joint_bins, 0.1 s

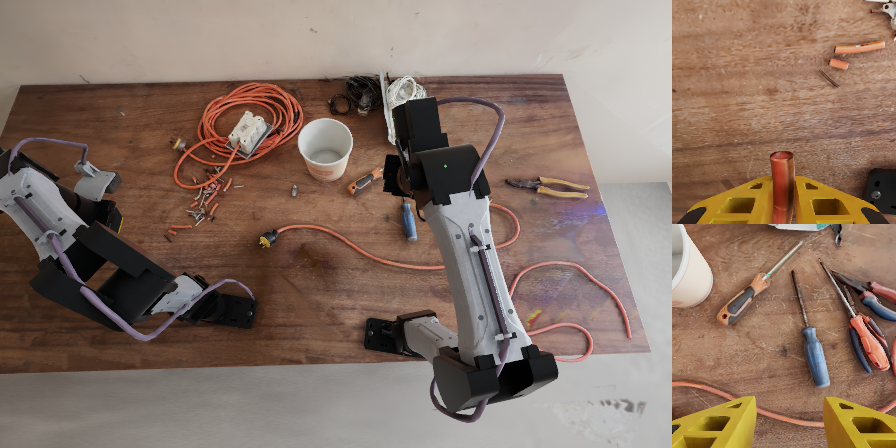R joints 20 74 82 -73 10 18, 277 -156 254, 45 -1 -89, 0 -100 1, 33. L joints 61 79 69 -75 3 58, 123 442 157, 8 5 -100, 6 -100 -5, 9. Camera -46 -70 826, 35 5 -94, 16 -99 0

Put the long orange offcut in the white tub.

128 128 128 128 128 128 93 116 123 125 129 128 114 0
